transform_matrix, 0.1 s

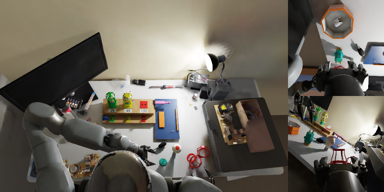R 121 -366 82, 93 29 -23, 37 -80 47, 79. L 186 -128 112, -10 -64 -76, 99 -6 -8, 58. Camera -20 -39 1305, 44 -3 -90, -2 -100 2
right matrix: 0.047 0.371 0.927 0.121 0.520 -0.802 0.294 -0.366 0.853 0.469 -0.231 0.082; gripper: 0.079
left matrix: -0.006 0.995 -0.103 0.186 0.767 -0.062 -0.638 -0.128 -0.641 -0.082 -0.763 0.112; gripper: 0.058

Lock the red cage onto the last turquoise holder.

right matrix: 0.044 0.371 0.928 0.123 0.517 -0.803 0.297 -0.366 0.855 0.466 -0.227 0.084; gripper: 0.080
left matrix: 0.039 0.994 -0.099 0.187 0.765 -0.094 -0.637 -0.133 -0.642 -0.051 -0.765 0.109
